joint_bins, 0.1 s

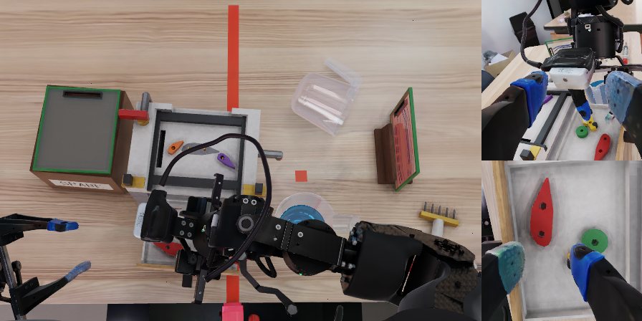R joints 29 21 -74 106 31 5 -69, 163 63 117, 7 41 -91, 99 -17 0, 31. L joints -10 -89 74 93 -15 -6 -84, 135 169 274, 25 -97 6, -92 -26 -29, 41. Camera 44 -13 896, 29 0 -96, -1 -100 0

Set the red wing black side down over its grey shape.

123 125 133 125 124 132 128 85 128 128 128 128 128 128 128 109
